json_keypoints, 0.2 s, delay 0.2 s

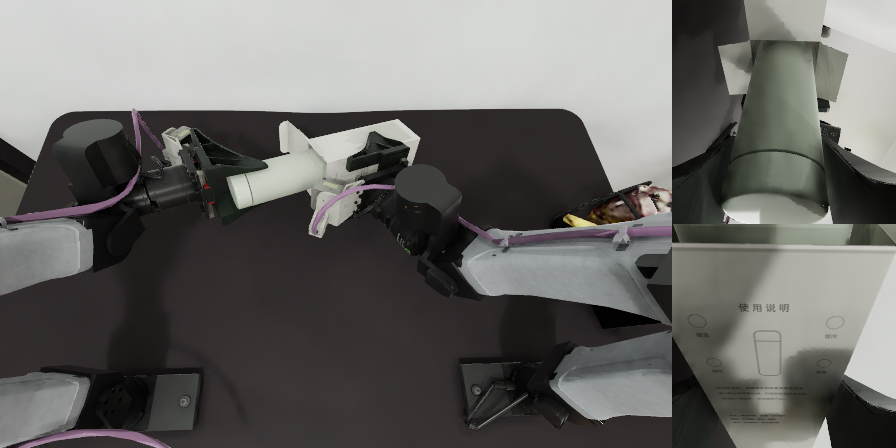R 372 -71 114, 85 46 -25, 32 -8 95, 66. L 301 106 149, 43 -87 -25, 35 -10 93, 61. Camera 55 4 557, 39 -3 -92, -3 -100 2
{"right": {"points": [269.6, -126.5, 143.2, 358.1, -67.4, 72.9, 385.5, -74.3, 154.5]}, "left": {"points": [250.2, 210.1, 178.6, 315.2, 101.7, 186.6, 287.3, 109.5, 111.3]}}

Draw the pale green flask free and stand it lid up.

{"right": {"points": [282.6, -143.5, 157.3, 374.6, -86.5, 91.7, 399.6, -96.5, 167.6]}, "left": {"points": [233.9, 244.3, 220.9, 289.8, 133.9, 204.4, 263.2, 151.2, 143.1]}}
